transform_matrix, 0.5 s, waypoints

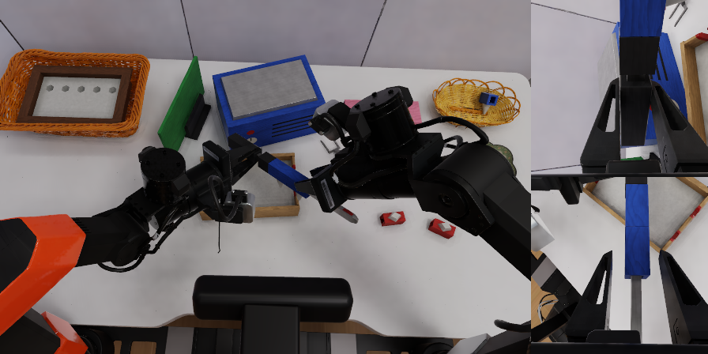R 261 -57 204, 27 58 -77, 67 -69 -28, 35. L 327 31 150, 65 -71 -27, -40 -3 -91, 22. Camera 18 8 744, 41 0 -91, 4 -100 2
right matrix: 0.690 0.671 0.272 0.261 0.440 -0.687 0.578 -0.057 0.575 -0.279 -0.769 0.204; gripper: 0.035
left matrix: -0.644 -0.404 0.650 0.327 -0.702 -0.027 -0.712 0.031 0.306 -0.914 -0.266 0.150; gripper: 0.022

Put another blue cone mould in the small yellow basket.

right matrix: 0.694 0.670 0.266 0.259 0.445 -0.688 0.573 -0.049 0.567 -0.279 -0.775 0.182; gripper: 0.000
left matrix: -0.642 -0.403 0.652 0.328 -0.703 -0.030 -0.711 0.031 0.306 -0.915 -0.264 0.150; gripper: 0.000
